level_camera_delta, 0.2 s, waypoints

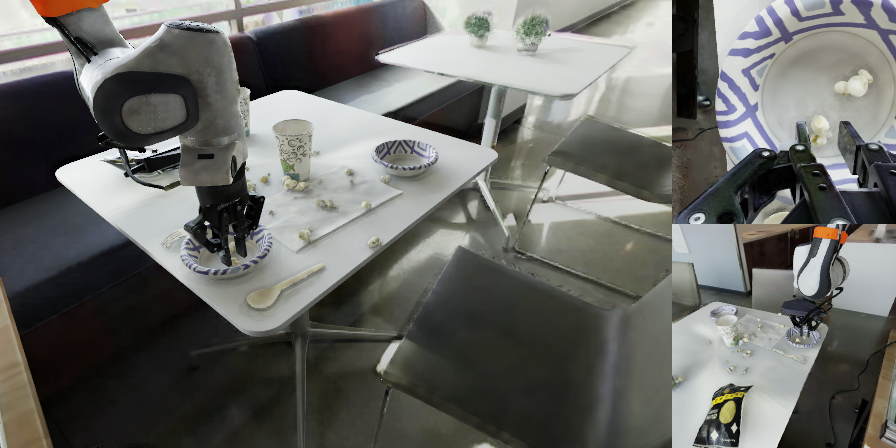R -175 447 552, -1 100 -2, 67 2 75, 28. Camera 473, -1 58 82, 100 2 0

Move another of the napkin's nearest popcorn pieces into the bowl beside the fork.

R506504503503499499499
